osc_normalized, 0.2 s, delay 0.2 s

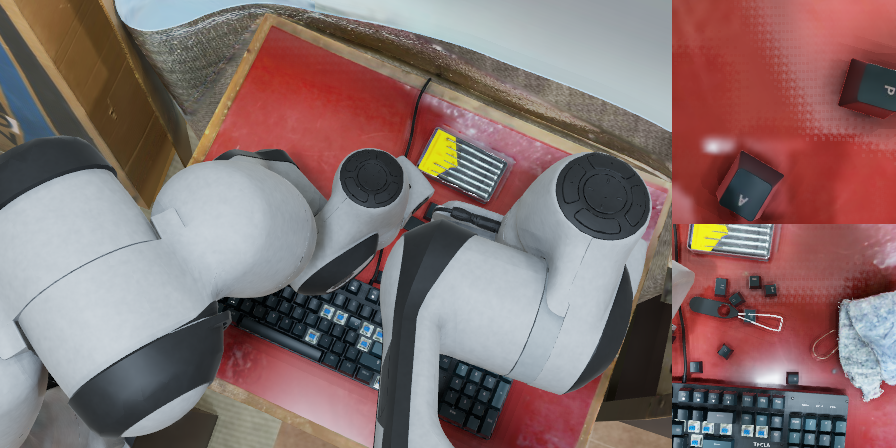R 332 -232 303, -1 2 -100, -3 -100 -2, 78. L 379 -62 25, 0 0 -100, 85 -53 0, 20. Camera 117 -108 1166, 23 8 -97, 31 -95 0

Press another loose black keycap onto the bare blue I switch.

[0.000, 0.000, 0.000, 0.000, 0.000, 0.000, -1.00, 0.000, 0.004, -0.002, 0.000, 0.000, 0.000, 0.48]
